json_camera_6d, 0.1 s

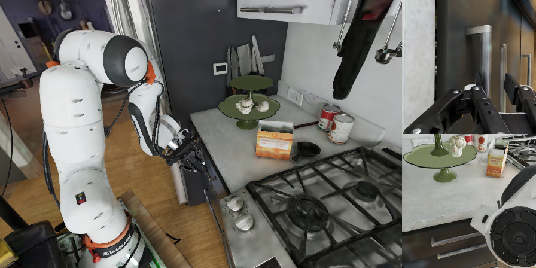R 7 170 945, 69 69 24, -73 67 17, 33. Camera 592, -10 -82 -56
{"arm": {"position": [0.007, 0.170, 0.945], "rotation": [0.043, 0.289, -0.956, -0.727, 0.666, 0.168], "gripper": 0.033}}

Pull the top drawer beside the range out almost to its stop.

{"arm": {"position": [0.016, 0.170, 0.948], "rotation": [0.032, 0.292, -0.956, -0.716, 0.674, 0.182], "gripper": 0.033}}
